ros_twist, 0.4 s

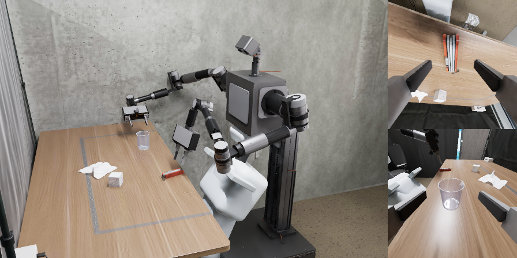R 550 -375 122, 1 95 -31, 100 -1 1, 82. L 455 95 78, 33 7 -94, -24 97 -2, 63. Camera 954 1675 845, -32 -88 -34, -94 34 0

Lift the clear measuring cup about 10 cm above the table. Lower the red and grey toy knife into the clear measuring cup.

right_twist: {linear: {x: -0.004, y: 0.119, z: -0.115}, angular: {x: 0.00, y: 0.00, z: 0.00}}
right_gripper: {position: 0.082}
left_twist: {linear: {x: -0.003, y: -0.008, z: -0.087}, angular: {x: 0.02, y: 0.01, z: 0.00}}
left_gripper: {position: 0.055}
